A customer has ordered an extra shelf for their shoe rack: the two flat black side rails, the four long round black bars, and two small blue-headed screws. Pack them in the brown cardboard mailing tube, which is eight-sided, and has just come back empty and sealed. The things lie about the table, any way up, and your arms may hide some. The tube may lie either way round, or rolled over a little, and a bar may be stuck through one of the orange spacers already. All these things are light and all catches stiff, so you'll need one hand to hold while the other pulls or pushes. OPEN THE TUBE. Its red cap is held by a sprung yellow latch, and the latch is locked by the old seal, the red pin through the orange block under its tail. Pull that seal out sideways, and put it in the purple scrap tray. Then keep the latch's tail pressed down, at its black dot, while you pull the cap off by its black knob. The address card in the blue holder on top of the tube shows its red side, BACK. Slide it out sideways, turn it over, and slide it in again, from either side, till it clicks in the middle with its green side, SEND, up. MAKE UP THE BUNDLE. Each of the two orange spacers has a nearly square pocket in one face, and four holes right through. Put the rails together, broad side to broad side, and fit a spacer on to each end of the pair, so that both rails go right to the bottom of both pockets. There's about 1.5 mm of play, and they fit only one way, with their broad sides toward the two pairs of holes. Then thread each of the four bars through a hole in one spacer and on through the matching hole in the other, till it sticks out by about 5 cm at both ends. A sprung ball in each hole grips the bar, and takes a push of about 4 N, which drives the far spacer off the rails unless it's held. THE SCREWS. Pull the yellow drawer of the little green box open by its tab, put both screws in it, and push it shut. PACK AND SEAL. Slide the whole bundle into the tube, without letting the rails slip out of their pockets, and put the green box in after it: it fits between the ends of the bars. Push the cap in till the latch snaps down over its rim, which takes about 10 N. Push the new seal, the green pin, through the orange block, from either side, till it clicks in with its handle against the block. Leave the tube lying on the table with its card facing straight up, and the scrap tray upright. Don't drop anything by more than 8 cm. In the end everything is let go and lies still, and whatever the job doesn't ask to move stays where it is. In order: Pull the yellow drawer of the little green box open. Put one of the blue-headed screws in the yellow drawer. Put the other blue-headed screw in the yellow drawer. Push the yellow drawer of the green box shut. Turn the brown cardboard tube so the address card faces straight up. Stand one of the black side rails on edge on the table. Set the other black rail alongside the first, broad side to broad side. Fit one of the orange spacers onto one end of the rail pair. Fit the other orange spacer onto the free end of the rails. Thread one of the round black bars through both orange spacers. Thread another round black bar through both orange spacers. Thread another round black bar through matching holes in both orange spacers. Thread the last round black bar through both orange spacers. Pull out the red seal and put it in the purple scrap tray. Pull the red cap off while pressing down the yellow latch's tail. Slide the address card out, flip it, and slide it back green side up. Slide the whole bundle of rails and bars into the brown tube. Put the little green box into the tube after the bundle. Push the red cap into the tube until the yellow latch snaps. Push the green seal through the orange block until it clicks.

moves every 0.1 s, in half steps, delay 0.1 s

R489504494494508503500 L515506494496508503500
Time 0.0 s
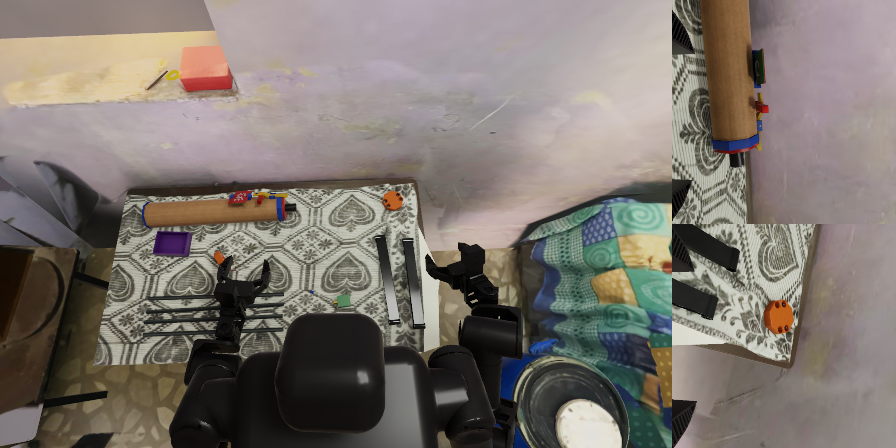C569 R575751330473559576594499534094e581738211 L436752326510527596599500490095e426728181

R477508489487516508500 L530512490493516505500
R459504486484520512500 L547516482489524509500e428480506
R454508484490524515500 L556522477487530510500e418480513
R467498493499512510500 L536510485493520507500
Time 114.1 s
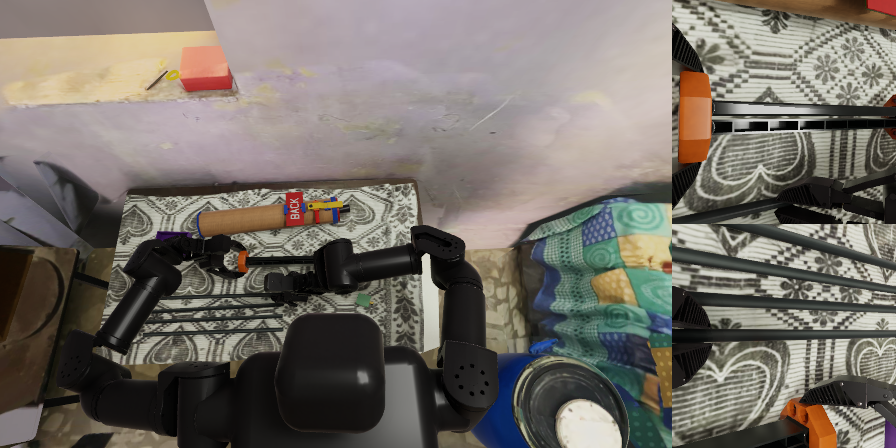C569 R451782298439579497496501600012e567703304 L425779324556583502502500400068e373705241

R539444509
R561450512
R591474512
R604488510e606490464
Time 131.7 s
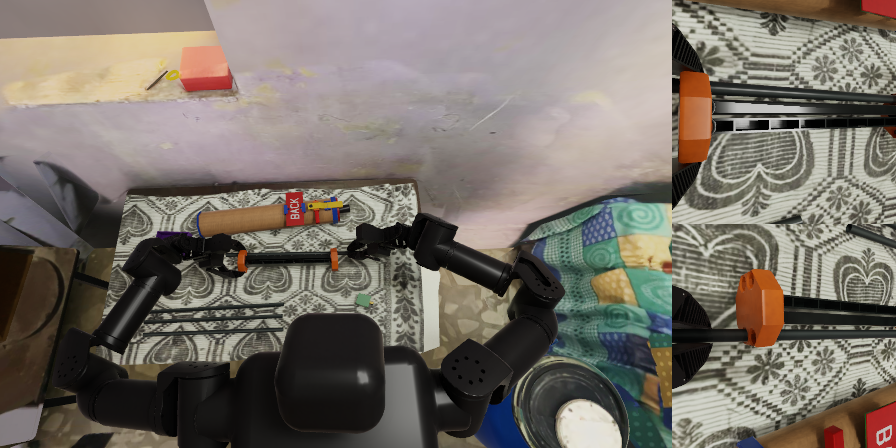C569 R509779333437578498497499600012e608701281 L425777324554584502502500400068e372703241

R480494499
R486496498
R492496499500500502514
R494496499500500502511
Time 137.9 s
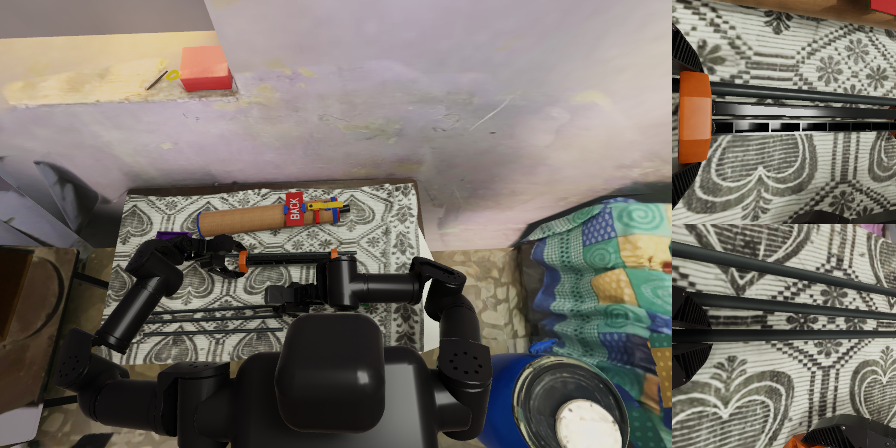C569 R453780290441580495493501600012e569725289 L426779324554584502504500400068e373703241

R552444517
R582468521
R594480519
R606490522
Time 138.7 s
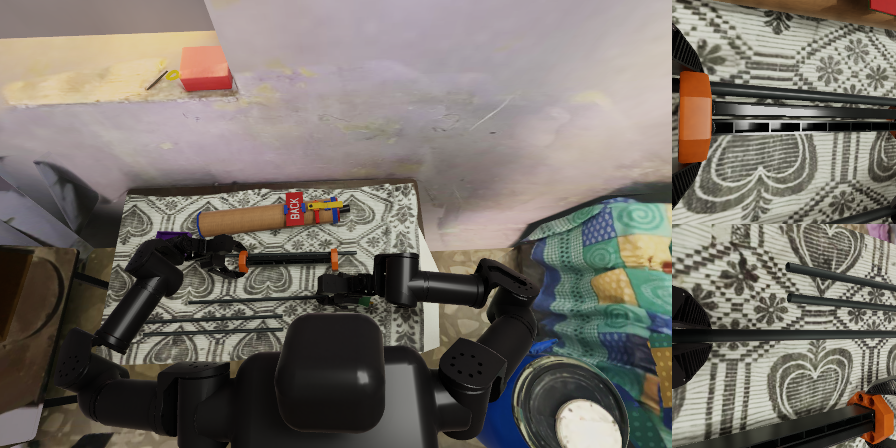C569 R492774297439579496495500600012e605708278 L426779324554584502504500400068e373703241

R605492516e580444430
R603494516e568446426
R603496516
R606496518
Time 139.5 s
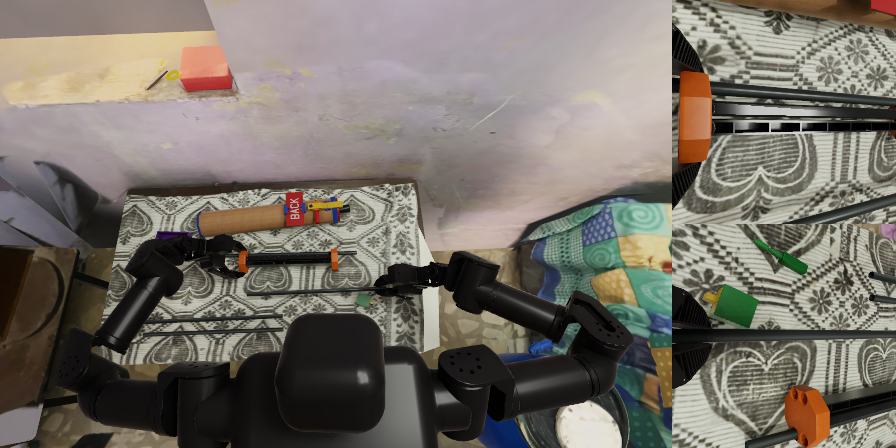C569 R536773304438579497494500600012e628684254 L426779324554584502504500400068e373703241

R610500519
R609498517
R611498517
R611500517
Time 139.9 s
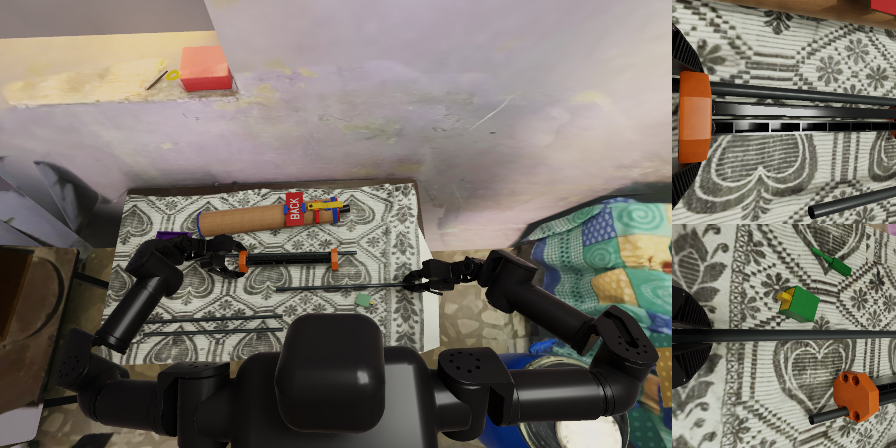C569 R558773307438579497495500600012e630676247 L426779324554584502504500400068e373703241

R612500519
R613500517502502498490
R610500519
R611498517
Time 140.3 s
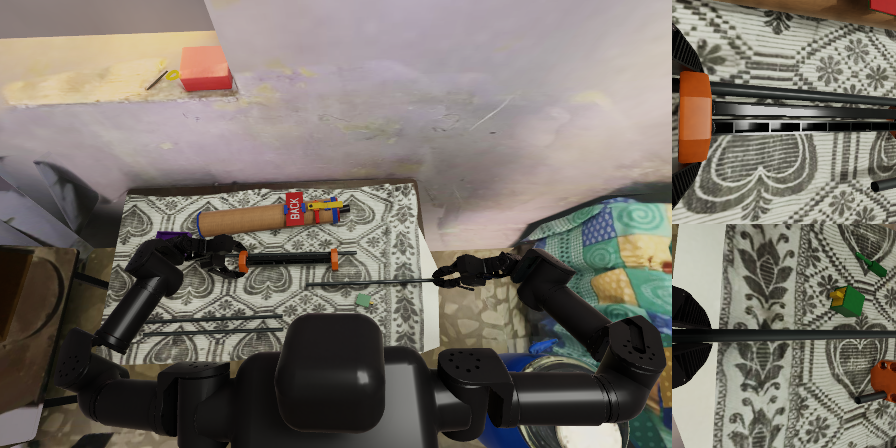C569 R581773310439579498496499600012e630675245 L426779324554584502504500400068e373703241

R610498519
R599502517
R592504519
R565512527500502500490
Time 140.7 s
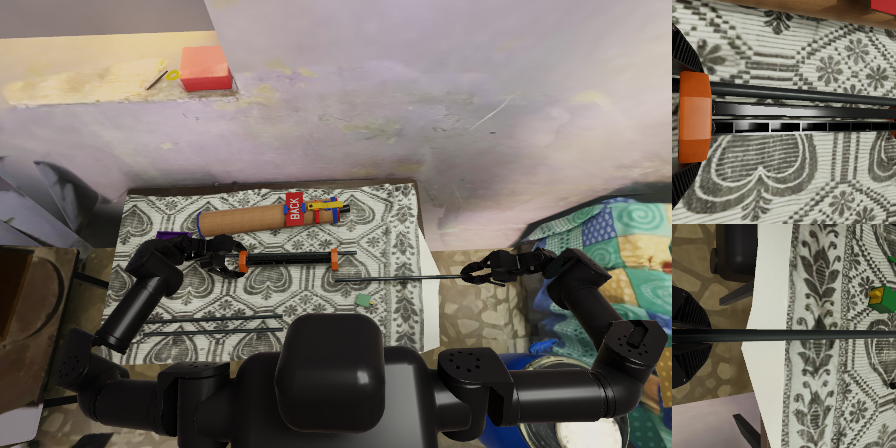C569 R600773313439579498496500600012e630677247 L426779324554584502504500400068e373703241

R544520536500504500490
R510518534
R491512533
R478506525
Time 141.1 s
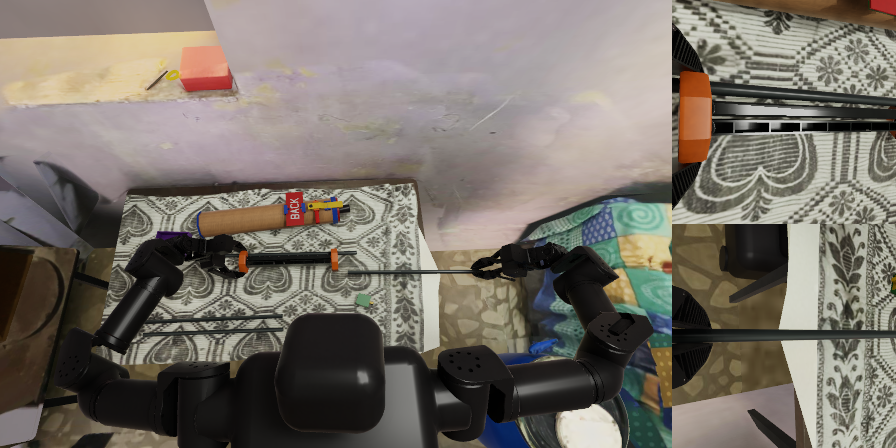C569 R607778319439580498498501600012e628685253 L426779324554584502504500400068e373703241

R475504519e498516500
R482498512e499510494
R488498502
R494496501
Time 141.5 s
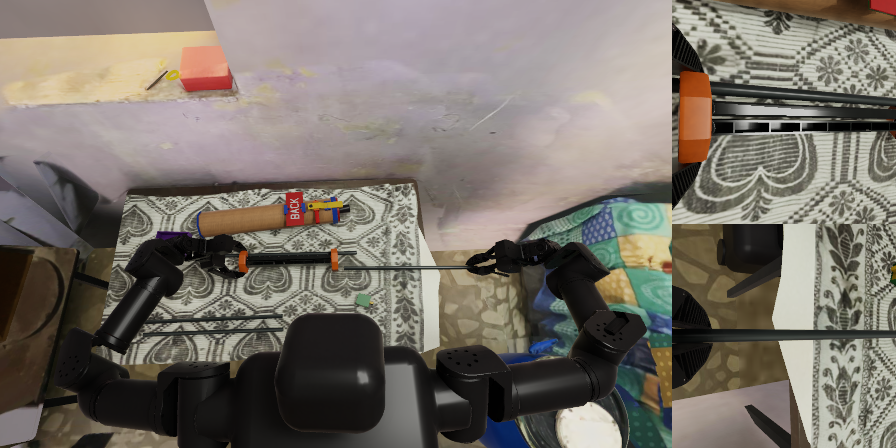C569 R605778322439580499499500600012e627687254 L426779324554584502504500400068e373703241

R494496501
R494496501
R494496501
R494496501
R496498501
hold
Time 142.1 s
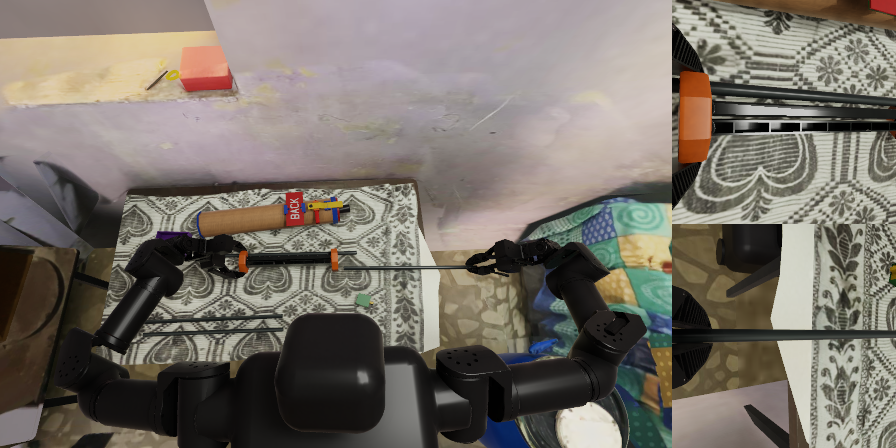C569 R604778322439579499498500600012e627687254 L426779324554584502504500400068e373703241

hold
hold
hold
R498498502
R497498504
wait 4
R499500504
R497500506
R499500506
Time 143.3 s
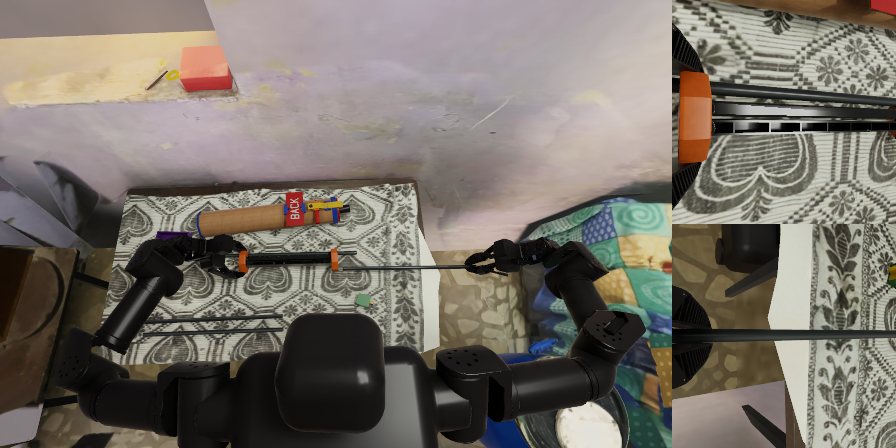C569 R603778322439579498497500600012e627687254 L426779324554584502504500400068e373703241

hold
hold
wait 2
L508500501
L518500500
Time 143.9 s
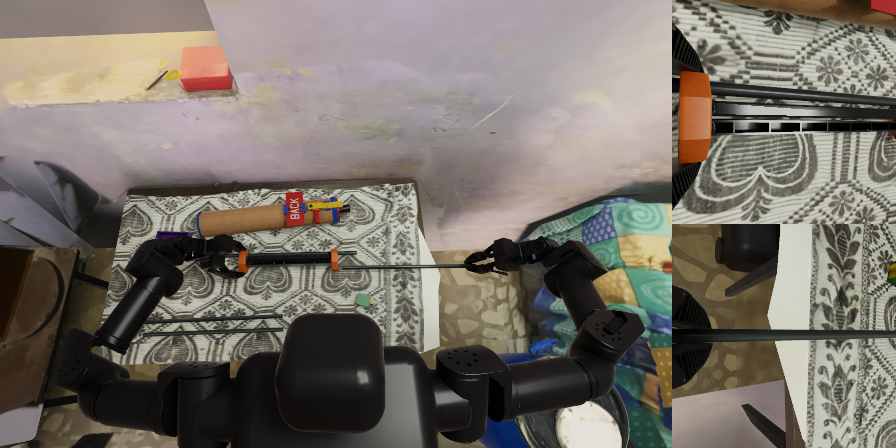C569 R603778323439579499498500600012e627688254 L426779324554584502504500400068e373704241

L524500501
L524498503
L524498503
L524498503
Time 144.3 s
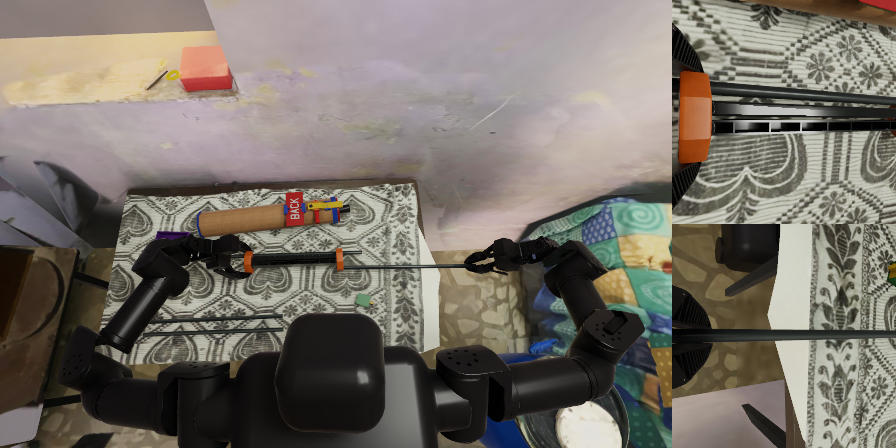C569 R603778323439579499498500600012e627688254 L431780324554584502504500400068e374705242

L514498504
L512498504
L512498504
L514498502
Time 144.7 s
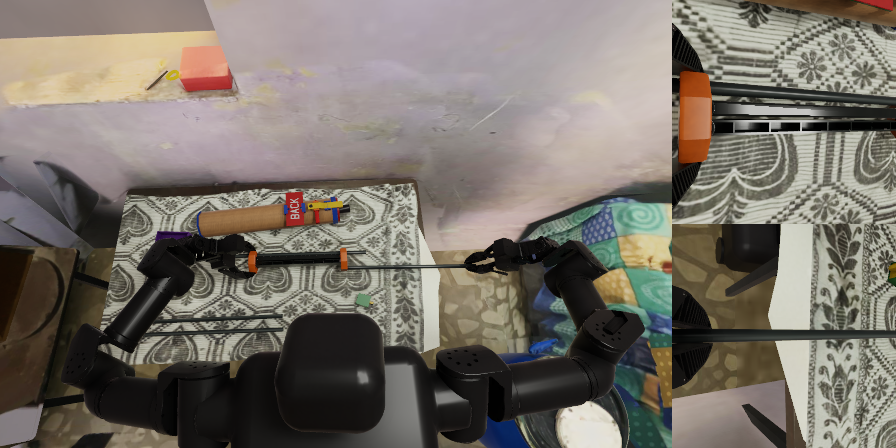C569 R603778323439579499498500600012e627688254 L433780324554584502504500400068e374706243

L516498502
L520498501
L518498502
L510498503
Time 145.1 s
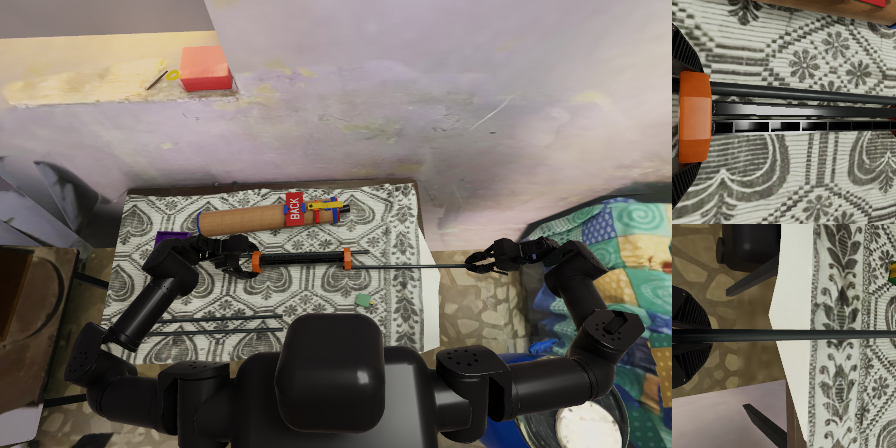C569 R604778323439579499498500600012e627688254 L436780324554584502504500400068e375707243

L506498503
hold
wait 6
R478500499
R458500500
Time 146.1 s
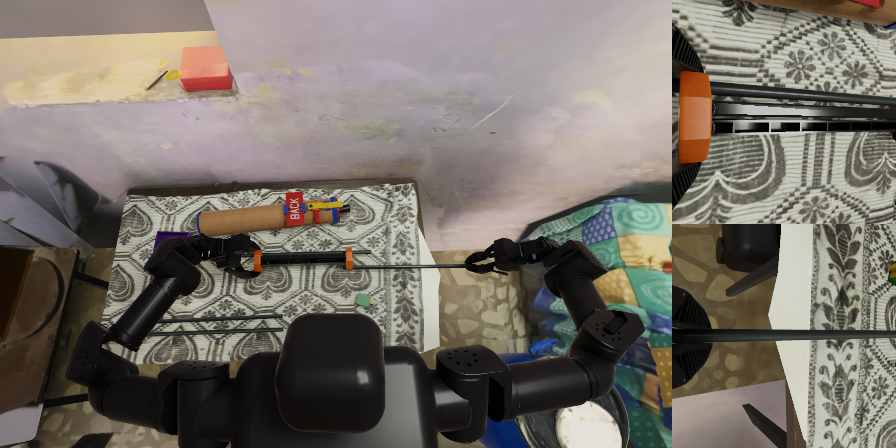C569 R602778323439579499498500600012e627687254 L437779324554584502504500400068e375708244

R447500501
R448500499
R445498501 L490500499
R445498501500498500490 L480500497
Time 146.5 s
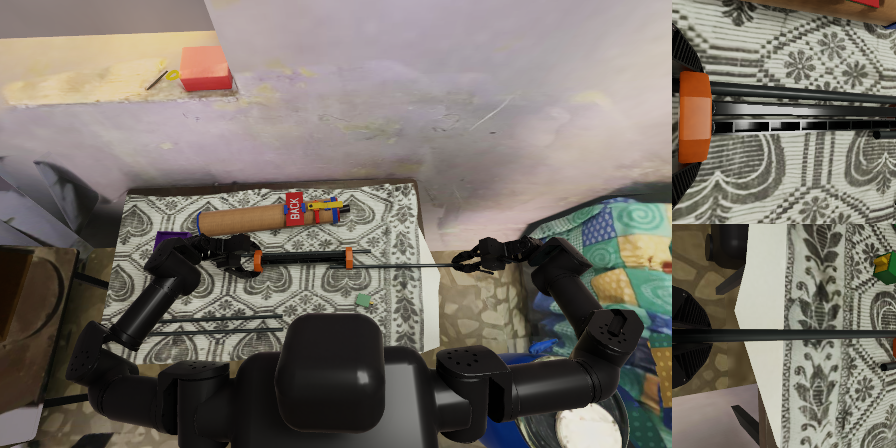C569 R591778323439579499498500600012e628686253 L437779324554584502504500400068e375707244

R445498501 L472500498
R445498503500496500490 L470502500
R443498502 L470502500
R439498502 L470502498
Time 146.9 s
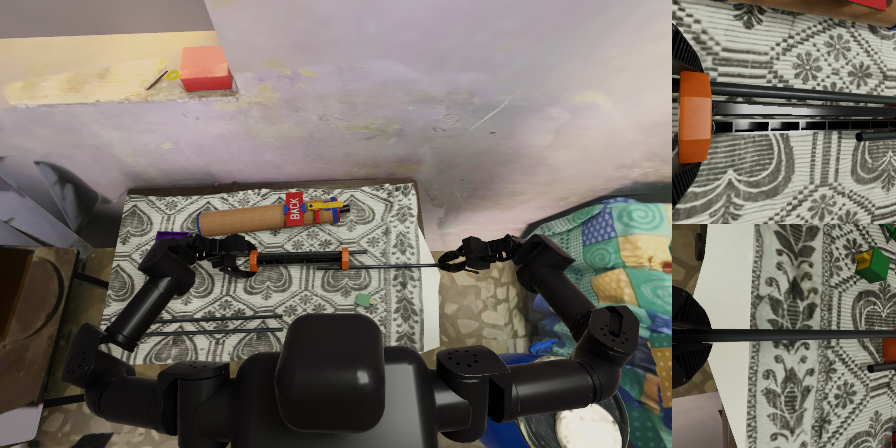C569 R579778324439579497496501600012e628685253 L433779324554584502503501400068e374706243

R430498499 L470500498
R423498500 L470500498
R417498499 L470500498
R418496497502498502490 L472502498
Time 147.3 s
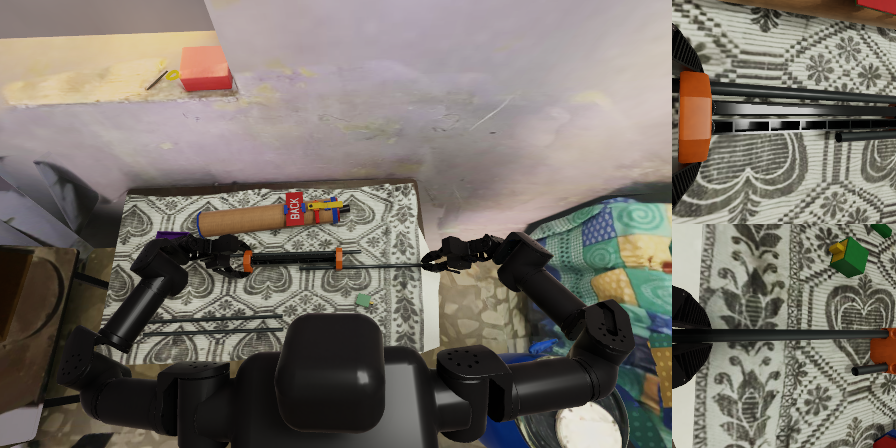C569 R565779323439580497496501600012e627687255 L428779324554584502504501400068e373704242

R418496497 L472502498
R418498497 L470500498
R416496497 L470500498
R418496497502500502490e486538512 L470500498
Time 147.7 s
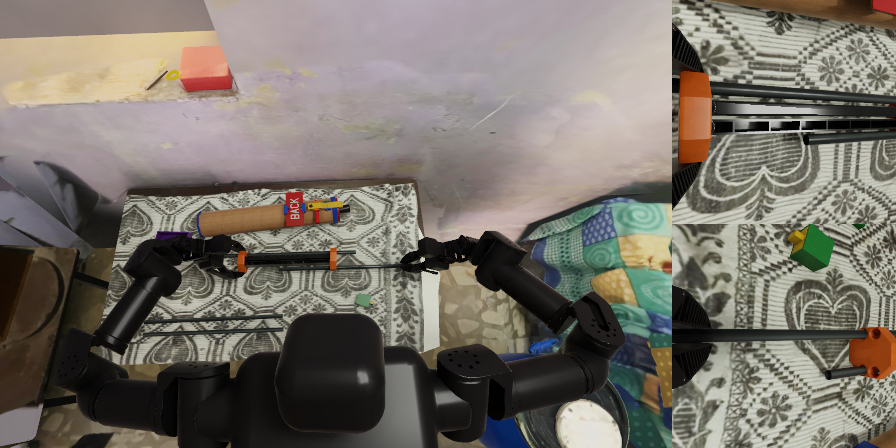C569 R548779322439579497496500600012e625691258 L423779324554584502504501400068e372703241

R418496497e482544514 L472500498
R416500495 L474500499
R422498496 L482500500
R430498497500498502490 L490500499
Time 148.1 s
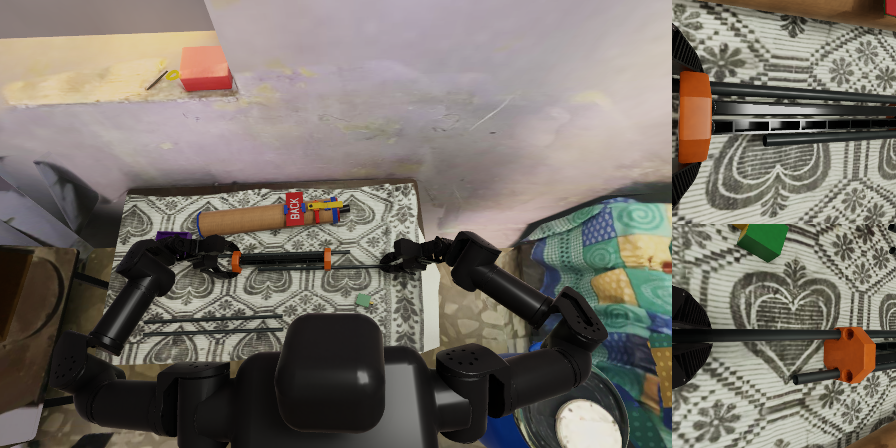C569 R532778322438579498496500600012e621698261 L420779324554584502504500400068e372702241

R450498499 L494500499
R462500499 L496500499
R484500500 L496500499
R494500499 L496500499
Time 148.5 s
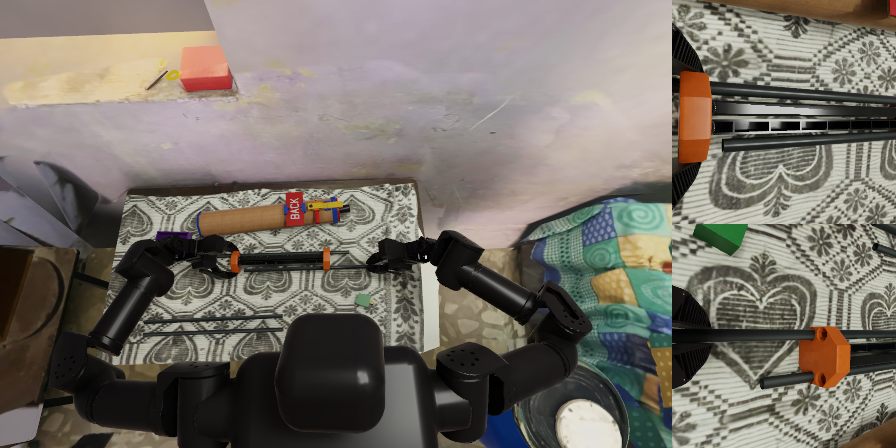C569 R524778322438578497495500600012e619702264 L419779324554584502504500400068e372701241

L496500499
L496500499
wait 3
L504496501
L510494499
L516494500500500502490
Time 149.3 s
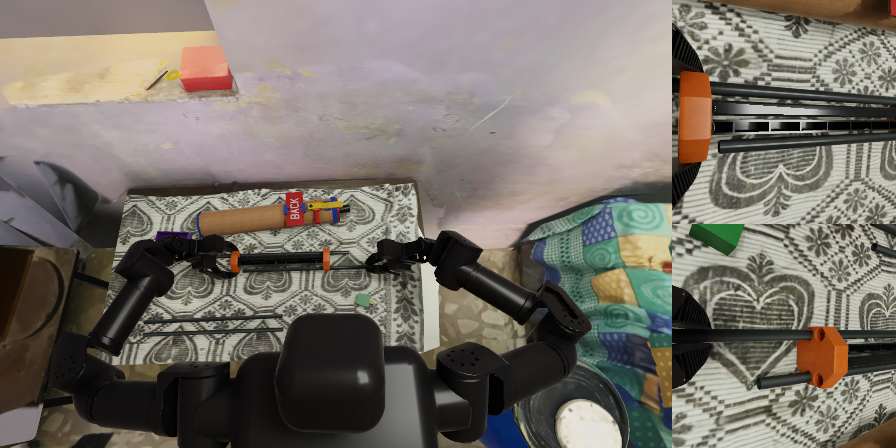C569 R524778322438578497495500600012e618703264 L419779323554584502504500400068e372701241

L518494500
L518492502502500502490
L518494500
L514494500
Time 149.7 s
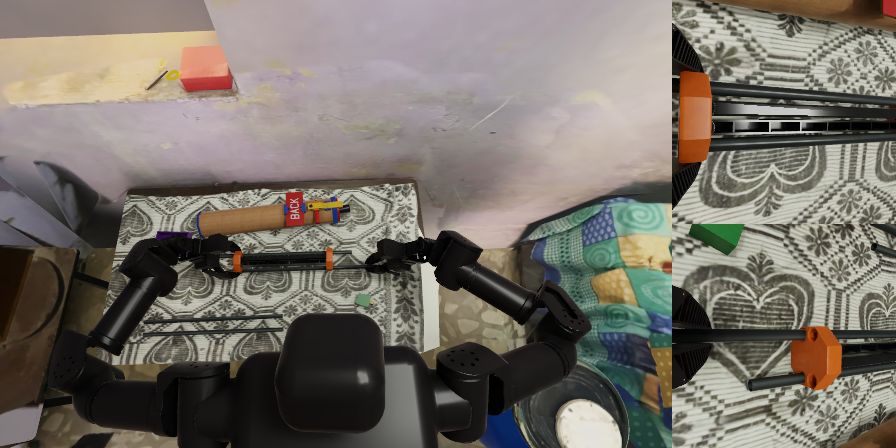C569 R524778322438578497495500600012e618703264 L422778323552585502505500400068e372701241

L508498501
L506500501
L504500501
L504500501
L504500501
L504500501
L504500501
L504500501
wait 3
L504500501
L508500501
